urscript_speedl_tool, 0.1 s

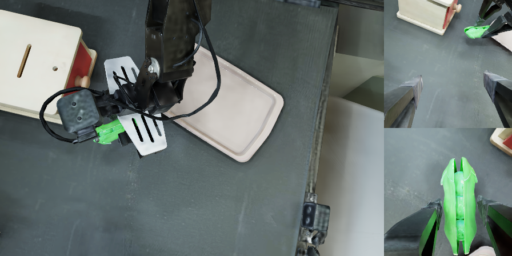R -122 631 125, -46 87 -18, -38 -1 93, 32. L -207 517 -100, -4 45 89, 97 -21 15, 61. Camera 700, 0 98 19, 100 0 0

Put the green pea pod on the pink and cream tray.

speedl(in_tool([-0.045, -0.015, -0.015, -0.03, -0.03, 0.02]), a=5) # right
rq_move(151) # right
speedl(in_tool([0.000, 0.000, 0.000, 0.00, 0.00, 0.00]), a=5) # left
rq_move(0) # left
